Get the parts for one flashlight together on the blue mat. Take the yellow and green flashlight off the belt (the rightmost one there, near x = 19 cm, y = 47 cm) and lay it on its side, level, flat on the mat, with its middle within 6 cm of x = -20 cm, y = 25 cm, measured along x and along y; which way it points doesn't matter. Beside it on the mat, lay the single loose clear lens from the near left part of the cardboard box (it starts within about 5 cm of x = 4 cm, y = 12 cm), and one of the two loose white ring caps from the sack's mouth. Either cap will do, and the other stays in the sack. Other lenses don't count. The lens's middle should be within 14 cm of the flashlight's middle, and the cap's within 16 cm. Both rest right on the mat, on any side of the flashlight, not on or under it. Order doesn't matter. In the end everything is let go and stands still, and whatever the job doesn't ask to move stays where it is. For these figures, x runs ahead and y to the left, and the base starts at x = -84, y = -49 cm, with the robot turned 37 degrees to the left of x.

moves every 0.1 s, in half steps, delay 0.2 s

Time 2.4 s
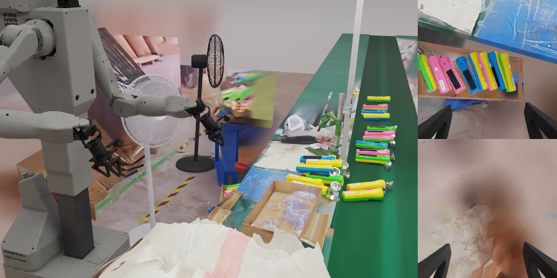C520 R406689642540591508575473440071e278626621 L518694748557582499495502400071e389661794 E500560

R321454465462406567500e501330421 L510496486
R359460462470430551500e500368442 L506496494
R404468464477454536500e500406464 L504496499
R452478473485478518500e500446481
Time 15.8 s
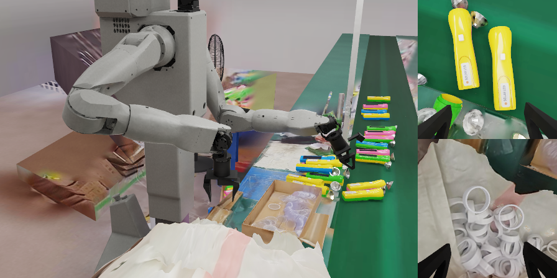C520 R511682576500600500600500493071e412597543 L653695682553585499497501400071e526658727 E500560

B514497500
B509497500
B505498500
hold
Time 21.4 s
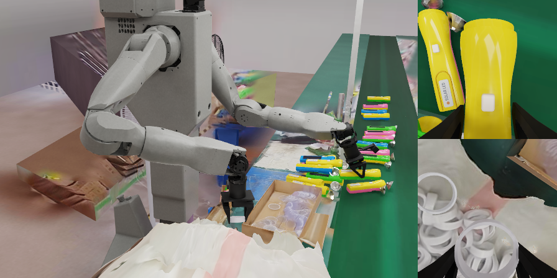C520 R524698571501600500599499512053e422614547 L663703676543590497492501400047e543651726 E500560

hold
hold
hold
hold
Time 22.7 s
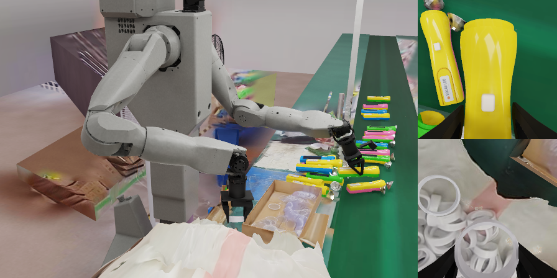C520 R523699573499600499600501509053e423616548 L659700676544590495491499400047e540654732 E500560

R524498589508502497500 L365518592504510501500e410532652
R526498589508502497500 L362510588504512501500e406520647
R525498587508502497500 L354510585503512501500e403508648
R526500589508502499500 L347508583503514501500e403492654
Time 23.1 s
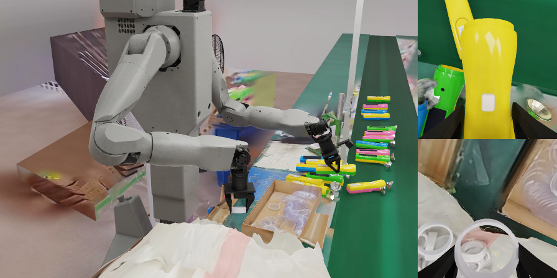C520 R527699590499600504600500507053e426625552 L637703689543590494485500401047e527660756 E500560

R526498589508504499500 L342508587504514501500e402476663
R526500589508504497500 L338508593504514501500e405456671
R526500589508502497500 L330508596504514501500e406438675
R524502589508502497500 L326508595503516501500e411418677
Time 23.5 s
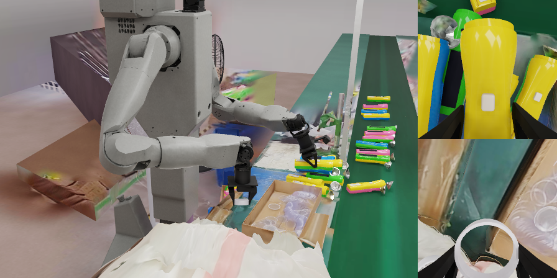C520 R530700606499600508600500504053e432634559 L616702701544590491478501402047e513660778 E500560

R526502589508504497500e540534528 L320506597503516501500e414400678
R523504587508504497500e542530527 L320516595503518501500e418388668
R527502582508502497500 L319526593503518503500e423378658
R530502583507504495500 L343552578503514503500e431402621
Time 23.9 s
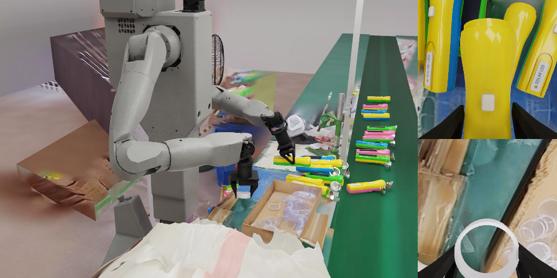C520 R533702623499599513600501501053e438642565 L594703713543589490473502404047e501651801 E500560

R527506586506504498500 L370576564503512501500e439428584
R520510591508502499500 L404588546503508503500e451462546
R521508588508502499500 L436590528503504503500e464492511
R524506585508504497500e537530544 L475564513
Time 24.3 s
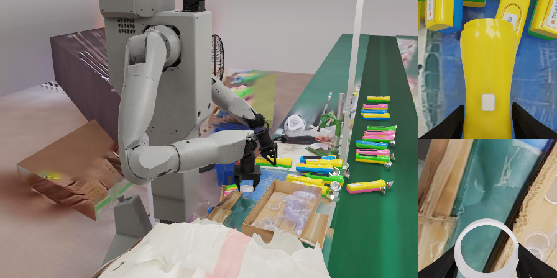C520 R537703639501599517600499499053e445649573 L575711723543589487467503406047e492640816 E500560

R524506585508504497500e538528546 L502534499
R524506585506504498500 L507510495
R523508587506504500500 L503504497
R524508589508502499500 L499502498498500501520
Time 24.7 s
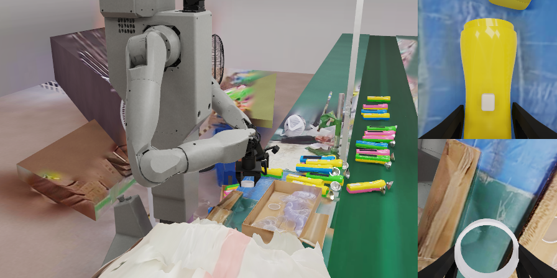C520 R540706655501598521600500496053e451655582 L569723726541590488466504406047e488639817 E500560

R524506589508502497500 L499500498498500501520e487508494
R523506587508504497500 L499500498500500500513e487508492
R521506588508504497500e514534580 L496502499
R521508588506504500500e510532586 L487486498
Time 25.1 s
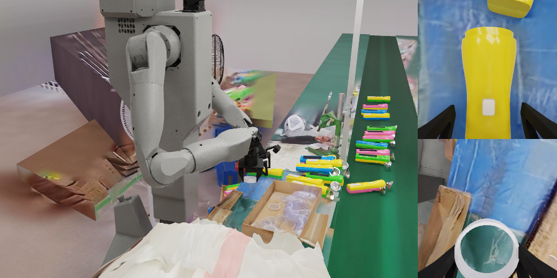C520 R544708671501597525600500493053e457661593 L571722726543590488466503406065e488639817 E500560

R513510595509502501500 L492462503
R513510593509502501500 L495422510
R515512588508504499500 L493396517
R516530573506504498500e492522588 L510410558498510494500e506414570
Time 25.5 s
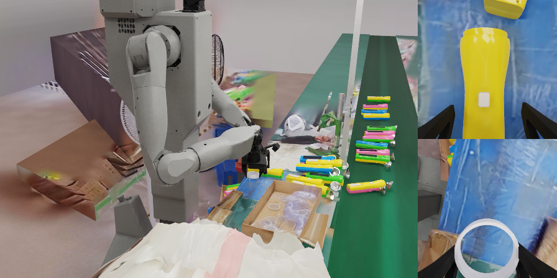C520 R549710687503596528600500491053e460666607 L569718725542590487467502406065e487638818 E500560

R511548564e480522590 L521436586495518493500e520370591
R494562549 L526458618497520492500e534338598
R494562530 L531456627497522491500e543314595
R496548512 L530460612497522491500e534334575
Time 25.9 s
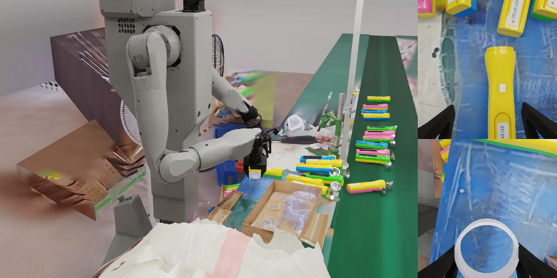C520 R552718699505595530599499488053e459669621 L571702734543588482463499407065e488625828 E500560

R499538503e481506530 L529462602497522491500e514360561
R501518502e485504524 L522470577496518495500e510390545
R501502508 L515478558499516496500e507416531
R498498511 L507488542499512498500e506440521
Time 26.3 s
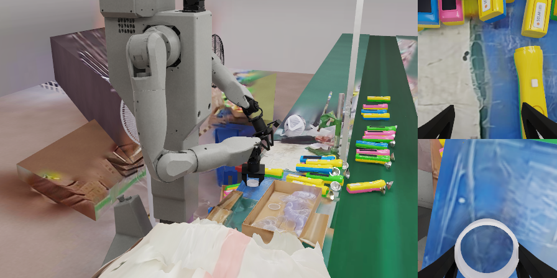C520 R551727700504595530599500489053e457671627 L575698746546586478458500409065e490609837 E500560

R500498506 L501494525502508499500e505462513
R501498504 L494504513
R501498504 L492504503
L501498504
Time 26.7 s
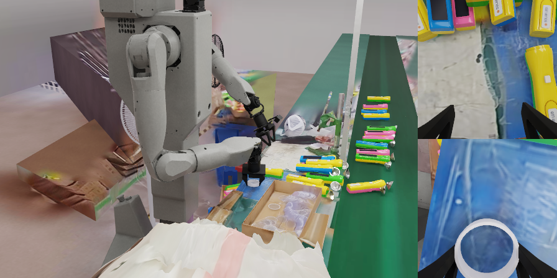C520 R551727701504595531599500489053e456671628 L577696752546585475452500412065e492600841 E500560

L503498503
L503496503
hold
hold
hold
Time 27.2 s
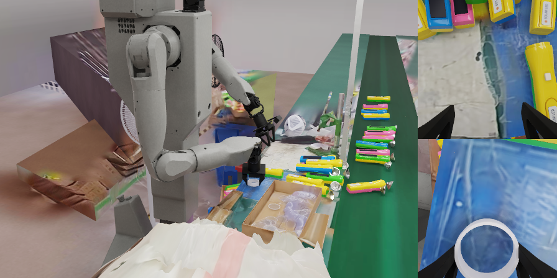C520 R551727701504595531599500489053e456671628 L577696752546585475452500412065e492599841 E500560

hold
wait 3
R500500500503500501516
R500500500503500501516
R498500501500500500510
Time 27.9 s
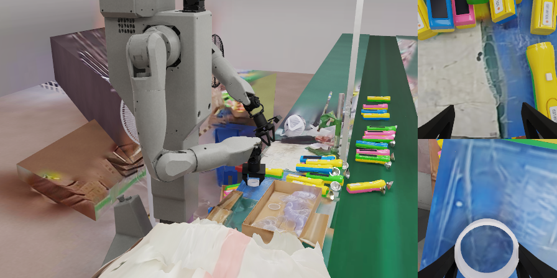C520 R551727701504595531599500489055e456671628 L577696752546586476452501412065e492599841 E500560

hold
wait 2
R500482500498492501500
R500464500496484499500
R503434497491468499500
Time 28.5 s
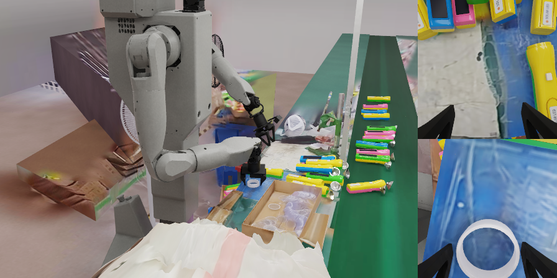C520 R550727702503595531599500489067e457671628 L577696752546586476452501412065e492599841 E500560

R514408491488460496500
R529412468487456492510
R536428453487454492510
R542458427487454492506
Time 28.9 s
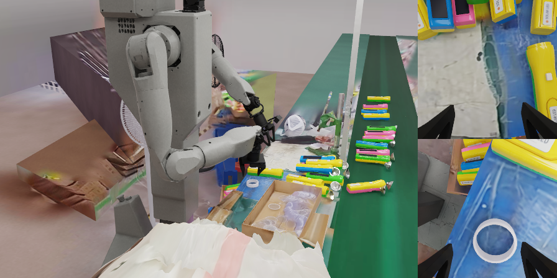C520 R548714704495596527599501514069e466668622 L577696752546586476452501412065e492599841 E500560

R550480409488454490500e574450405
R550496399488454490500e567444397
R552502385486448490500e562438396
R564500372485448488500e556436403
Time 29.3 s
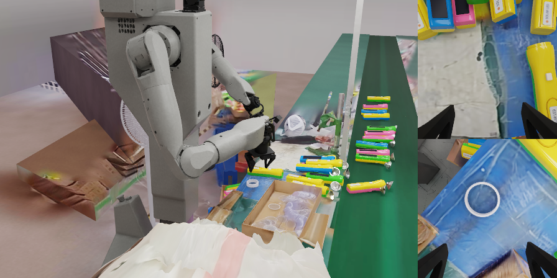C520 R555706693493598518589498545077e479662610 L577696752546586476452501412065e492599841 E500560

R567496374485452488500
R561496382485454488500
R554496395488454490500
R536504400489460493500e523442428
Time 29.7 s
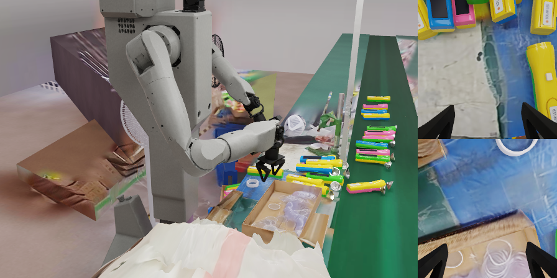C520 R566706671496600507566497575077e489651593 L577696752546586476452501412065e492599841 E500560

R527508399492466495500e514442427
R515508405492482496500
R506506421494498496500
R496506461
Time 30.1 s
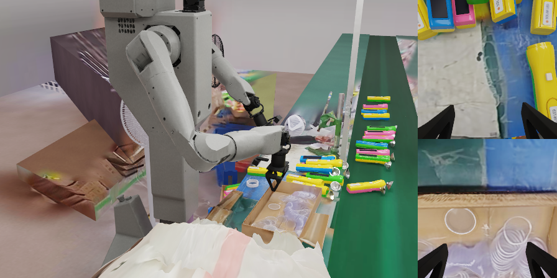C520 R570709655498600502542499591077e492642582 L577696752546586476452501412065e492599841 E500560

R495504485
R495502504
R497500503
hold
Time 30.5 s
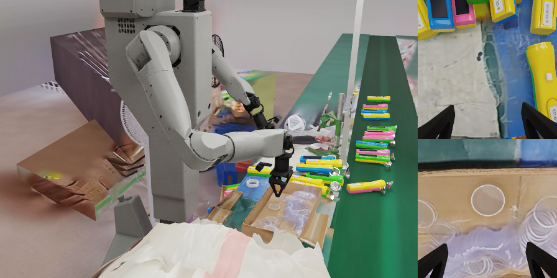C520 R572709646500600499543501590077e490639577 L577696752546586476452501412065e492599841 E500560

hold
hold
R485516505
R470530511
R468556512
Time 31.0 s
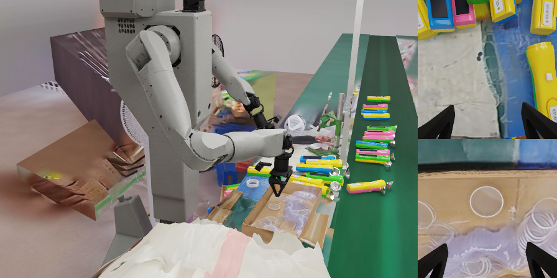C520 R572709646500600499543501590077e489640577 L577696752546586476452501412065e492599841 E500560

R477572508
R491564499
R497550499
R500536500
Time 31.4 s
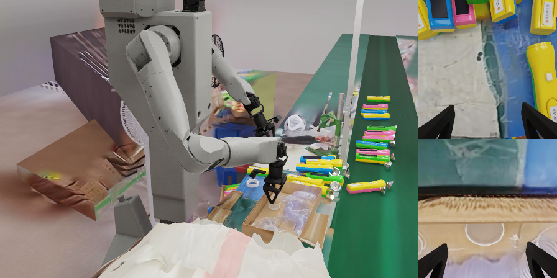C520 R567720648500600500542500591077e487643579 L577696752546586476452501412065e492599841 E500560

R501530502
R503516501500500500495
R501506504502500499495
R501506504502502499492
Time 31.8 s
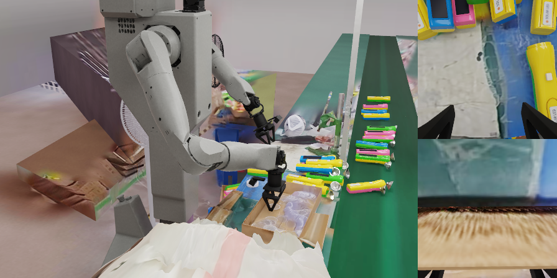C520 R566726648500600499542501591077e486644581 L577696752546586476452501412065e492599841 E500560

R501506504502502499492
R501506504503500501492
R501506504502500499492
R501506504502500499492
